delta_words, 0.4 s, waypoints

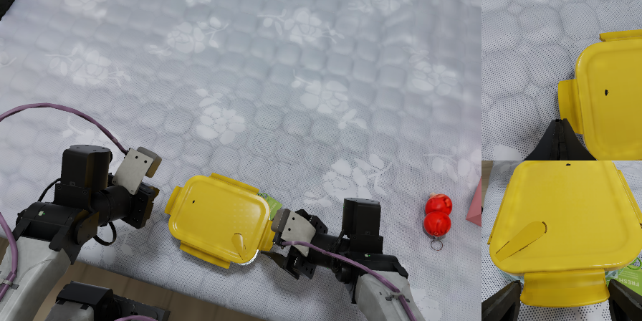R 65 721 135, -76 57 31, 39 1 92, 63. L -172 684 216, 40 81 43, 86 -17 -48, 0. Camera 806, 0 92 38, 100 0 0

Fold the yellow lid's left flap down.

R right 8 down 18 near 7 tipnear 1 ccw 1 tipright 1 close 1 L right 0
